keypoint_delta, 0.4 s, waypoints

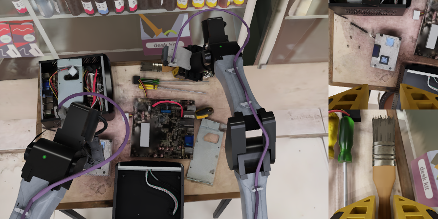R 34 1031 484, -63 76 18, 8 -17 98, 13. L -181 854 198, -5 95 31, 99 0 17, 28. Camera 1053, 0 95 33, 100 0 0

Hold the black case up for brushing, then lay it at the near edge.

R499508499503499513502504487 L500500500504500501496500499
